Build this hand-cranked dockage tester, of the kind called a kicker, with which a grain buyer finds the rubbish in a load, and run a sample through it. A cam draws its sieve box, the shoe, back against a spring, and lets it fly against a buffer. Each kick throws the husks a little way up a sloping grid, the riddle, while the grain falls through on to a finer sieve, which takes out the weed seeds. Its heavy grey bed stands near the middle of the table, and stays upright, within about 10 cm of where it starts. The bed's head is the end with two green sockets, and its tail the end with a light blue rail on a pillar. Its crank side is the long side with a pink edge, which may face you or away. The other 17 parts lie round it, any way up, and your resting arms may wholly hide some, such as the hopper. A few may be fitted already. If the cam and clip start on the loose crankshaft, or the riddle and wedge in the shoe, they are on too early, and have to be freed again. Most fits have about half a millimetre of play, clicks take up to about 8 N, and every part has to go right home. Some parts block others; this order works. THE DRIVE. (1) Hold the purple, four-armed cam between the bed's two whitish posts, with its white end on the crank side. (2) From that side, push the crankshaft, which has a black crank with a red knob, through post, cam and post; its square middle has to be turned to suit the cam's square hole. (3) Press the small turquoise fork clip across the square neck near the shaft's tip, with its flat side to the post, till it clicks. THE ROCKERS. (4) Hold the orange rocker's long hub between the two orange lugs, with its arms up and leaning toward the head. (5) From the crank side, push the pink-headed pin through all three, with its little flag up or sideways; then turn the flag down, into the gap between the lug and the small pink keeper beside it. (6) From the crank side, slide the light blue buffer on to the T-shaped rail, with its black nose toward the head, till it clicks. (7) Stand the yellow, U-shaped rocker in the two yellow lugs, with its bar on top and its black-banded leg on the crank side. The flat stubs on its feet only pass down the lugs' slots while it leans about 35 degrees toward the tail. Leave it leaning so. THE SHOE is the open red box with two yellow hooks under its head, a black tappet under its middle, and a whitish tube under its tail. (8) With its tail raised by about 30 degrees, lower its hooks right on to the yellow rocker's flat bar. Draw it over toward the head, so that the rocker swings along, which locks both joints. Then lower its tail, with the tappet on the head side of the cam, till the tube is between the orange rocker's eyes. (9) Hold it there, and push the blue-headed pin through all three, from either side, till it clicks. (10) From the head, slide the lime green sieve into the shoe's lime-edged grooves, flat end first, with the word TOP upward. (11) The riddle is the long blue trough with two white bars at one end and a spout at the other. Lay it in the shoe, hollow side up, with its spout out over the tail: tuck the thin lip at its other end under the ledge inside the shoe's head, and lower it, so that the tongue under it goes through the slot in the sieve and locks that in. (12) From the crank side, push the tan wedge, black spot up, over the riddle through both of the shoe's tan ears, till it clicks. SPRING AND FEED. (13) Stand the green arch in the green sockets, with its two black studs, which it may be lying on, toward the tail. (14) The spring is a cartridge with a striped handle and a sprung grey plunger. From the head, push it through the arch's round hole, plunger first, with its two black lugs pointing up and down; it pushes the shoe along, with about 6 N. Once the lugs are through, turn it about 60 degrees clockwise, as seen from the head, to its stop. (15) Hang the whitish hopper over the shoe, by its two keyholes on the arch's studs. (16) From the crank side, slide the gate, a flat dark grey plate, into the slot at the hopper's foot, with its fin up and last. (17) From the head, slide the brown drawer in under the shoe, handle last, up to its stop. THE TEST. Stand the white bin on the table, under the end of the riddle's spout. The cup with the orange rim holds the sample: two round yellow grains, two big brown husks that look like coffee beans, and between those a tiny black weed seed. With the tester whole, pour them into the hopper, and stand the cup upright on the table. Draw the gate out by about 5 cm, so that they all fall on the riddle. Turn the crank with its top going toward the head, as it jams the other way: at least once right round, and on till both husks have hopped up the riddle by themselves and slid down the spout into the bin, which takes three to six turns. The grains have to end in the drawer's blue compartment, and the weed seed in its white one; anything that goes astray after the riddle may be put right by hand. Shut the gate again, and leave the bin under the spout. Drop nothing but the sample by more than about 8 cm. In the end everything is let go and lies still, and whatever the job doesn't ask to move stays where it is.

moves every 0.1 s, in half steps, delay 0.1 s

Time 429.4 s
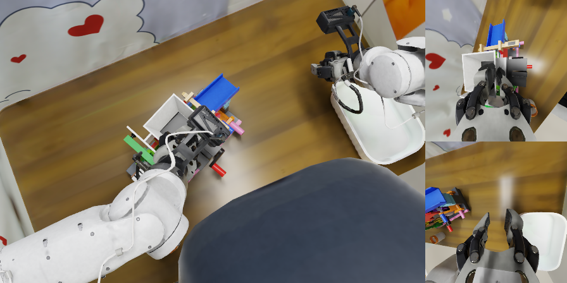C577 R559713345464584540591522536033e630606286 L488694301519571567569539439003e406639224

L500504506
L500502504
hold
hold
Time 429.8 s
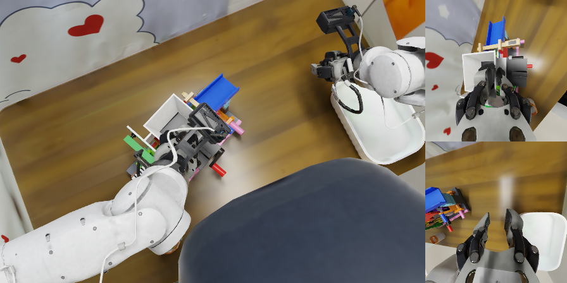C577 R559713345464584540591522536033e630606286 L488695302518573566569539439003e407639225

hold
hold
hold
hold
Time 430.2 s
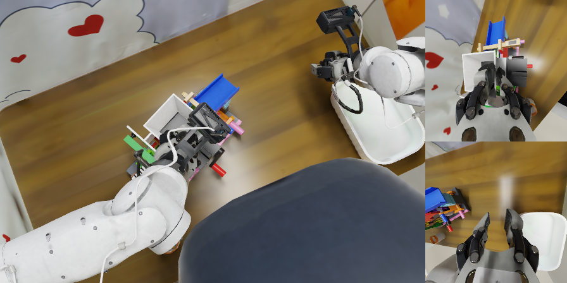C577 R559713345464584540591522536033e630606286 L488695302518573566569539439003e407639225

hold
hold
hold
hold
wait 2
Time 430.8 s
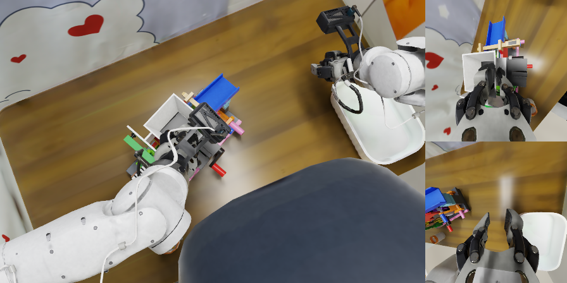C577 R559713345464584540591522536033e630606286 L488695302518573566569539439003e407639225

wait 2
L499500497
L496500494
L496500494
L494500493
L500500500
L500500500
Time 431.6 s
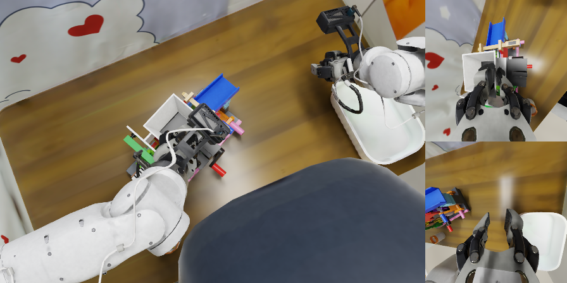C577 R559713345464584540591522536033e630606286 L488694302518572567569539439003e406639224

hold
hold
hold
hold
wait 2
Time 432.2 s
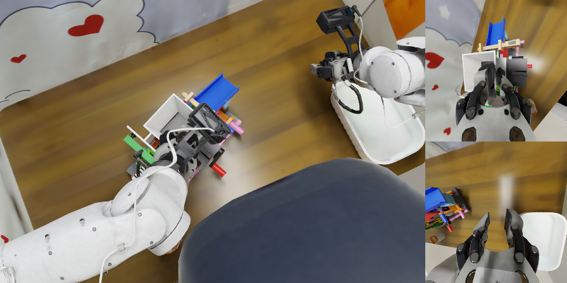C577 R559713345464584540591522536033e630606286 L488694302518573566569539439003e407639225

hold
hold
hold
hold
